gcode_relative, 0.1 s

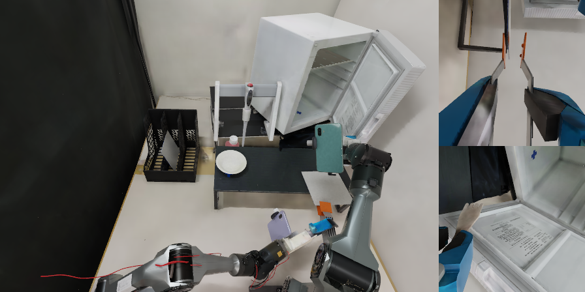R 420 -510 350, 76 -32 -57, 63 9 77, 13. L 194 -420 168, 49 -87 1, 1 2 100, 49. Camera -98 -31 885, 69 -2 -72, -1 -100 2

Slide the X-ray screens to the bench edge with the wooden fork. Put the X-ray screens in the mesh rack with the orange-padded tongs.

T1 G91 G1 X0.0 Y0.0 Z0.0 A0.0 B0.0 C0.0 S0.0
T2 G91 G1 X6.0 Y-1.2 Z2.1 A0.0 B0.0 C0.0 S47.0
